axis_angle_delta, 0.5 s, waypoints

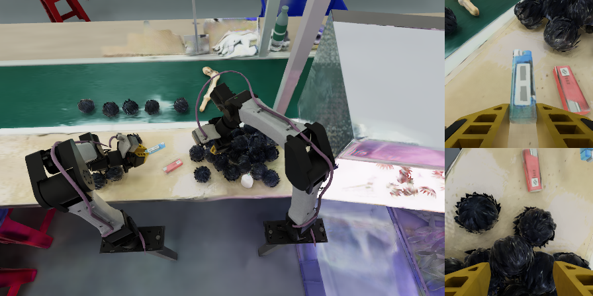R 292 6 145, -7 51 -86, 88 44 19, 48. L 303 256 78, 42 -80 -43, -88 -48 3, 20. Camera -129 -18 865, 49 -2 -87, -5 -100 0

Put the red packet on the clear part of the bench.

right position: -0.6 0.1 1.6; rotation: 0.96 -0.26 0.04 2.8; gripper: 4.8
left position: -1.7 -0.6 -0.9; rotation: -0.25 -0.93 -0.28 1.8; gripper: 0.8
